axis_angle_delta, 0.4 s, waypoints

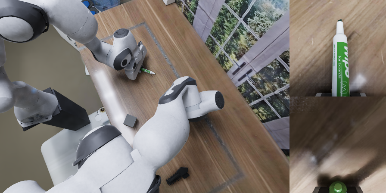R 631 -102 15, -31 36 -88, -76 -65 0, 15. L 570 183 15, 19 -23 -96, -76 -65 0, 17. Camera 379 -216 855, 14 27 -95, 87 -48 0

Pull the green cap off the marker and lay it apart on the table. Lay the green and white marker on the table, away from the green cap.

right position: 0.4 -0.5 1.2; rotation: -0.66 -0.47 0.59 0.3; gripper: 4.5
left position: -0.3 0.4 1.3; rotation: 0.31 0.33 0.89 0.3; gripper: 4.6
